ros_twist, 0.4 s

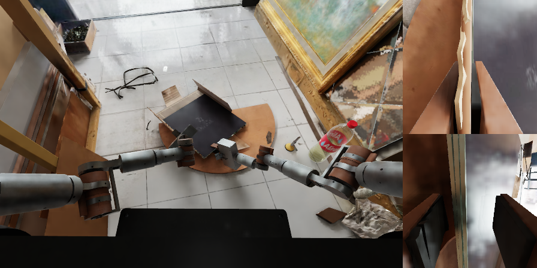R 624 -60 60, 56 66 -50, 43 28 86, 32. L 653 114 120, 54 17 -83, 68 -67 30, 2. Base. Camera 154 -1 966, 53 1 -85, 1 -100 -1

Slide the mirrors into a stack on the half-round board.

right_twist: {linear: {x: 0.007, y: 0.007, z: -0.006}, angular: {x: 0.00, y: 0.00, z: 0.00}}
right_gripper: {position: 0.034}
left_twist: {linear: {x: 0.000, y: 0.000, z: 0.000}, angular: {x: 0.00, y: 0.00, z: 0.00}}
left_gripper: {position: 0.000}
cmd_vel: {linear: {x: 0.000, y: 0.000}, angular: {z: 0.000}}
